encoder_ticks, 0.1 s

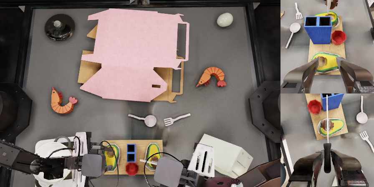R joints 33 4 17 -18 60 55, -172 -100 138, 10 31 -95, 97 -25 2, 11. L joints -33 3 44 70 23 -92, -145 93 64, 0 -64 -77, -100 1 0, 36. Camera -107 -8 698, 24 1 -97, -1 -100 -1
2429,2096,2237,1843,2726,2677,11,1674,2079,2552,2845,2309,997,36

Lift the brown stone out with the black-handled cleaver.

2391,2054,2185,1817,2741,2578,0,1662,1958,2536,2615,2389,1247,36
